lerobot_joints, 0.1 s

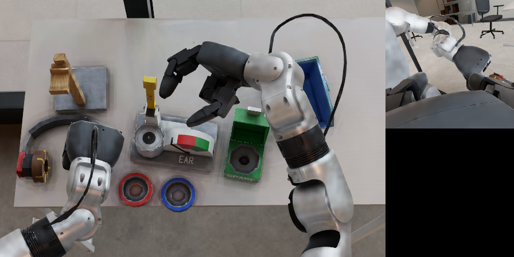R joints -76 -26 29 37 14 38 53, 347 14 276, -62 76 -20, 78 58 -21, 54, tips -27 54 130, -29 117 127, -56 47 56. L joints -43 51 -58 -19 52 49 -40, 300 153 121, -9 19 -98, 93 -34 -15, 43, tips 13 51 126, 11 101 131, 44 34 51. Camera 39 1 1029, 34 -1 -94, -3 -100 0
{"right_j1.pos": -76.4, "right_j2.pos": -26.2, "right_j3.pos": 28.5, "right_j4.pos": 36.7, "right_j5.pos": 13.8, "right_j6.pos": 38.2, "right_j7.pos": 53.2, "right_grip.pos": 56, "right_thumb_x.pos": -27.5, "right_thumb_y.pos": 53.8, "right_thumb_z.pos": 129.7, "right_index_x.pos": -29.1, "right_index_y.pos": 117.1, "right_index_z.pos": 127.0, "right_middle_x.pos": -56.3, "right_middle_y.pos": 47.2, "right_middle_z.pos": 56.0, "left_j1.pos": -42.7, "left_j2.pos": 51.5, "left_j3.pos": -58.2, "left_j4.pos": -19.2, "left_j5.pos": 51.8, "left_j6.pos": 48.9, "left_j7.pos": -40.4, "left_grip.pos": 45, "left_thumb_x.pos": 12.8, "left_thumb_y.pos": 50.8, "left_thumb_z.pos": 126.3, "left_index_x.pos": 11.1, "left_index_y.pos": 100.6, "left_index_z.pos": 131.5, "left_middle_x.pos": 43.9, "left_middle_y.pos": 34.2, "left_middle_z.pos": 51.5}

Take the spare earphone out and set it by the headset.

{"right_j1.pos": -76.4, "right_j2.pos": -26.2, "right_j3.pos": 28.5, "right_j4.pos": 36.7, "right_j5.pos": 13.8, "right_j6.pos": 38.2, "right_j7.pos": 53.2, "right_grip.pos": 62, "right_thumb_x.pos": -27.4, "right_thumb_y.pos": 54.0, "right_thumb_z.pos": 129.7, "right_index_x.pos": -29.1, "right_index_y.pos": 117.1, "right_index_z.pos": 127.0, "right_middle_x.pos": -56.3, "right_middle_y.pos": 47.2, "right_middle_z.pos": 56.0, "left_j1.pos": -45.9, "left_j2.pos": 54.8, "left_j3.pos": -57.6, "left_j4.pos": -16.9, "left_j5.pos": 53.2, "left_j6.pos": 51.5, "left_j7.pos": -46.4, "left_grip.pos": 25, "left_thumb_x.pos": 12.7, "left_thumb_y.pos": 51.4, "left_thumb_z.pos": 126.3, "left_index_x.pos": 11.1, "left_index_y.pos": 100.7, "left_index_z.pos": 131.5, "left_middle_x.pos": 43.9, "left_middle_y.pos": 34.2, "left_middle_z.pos": 51.5}
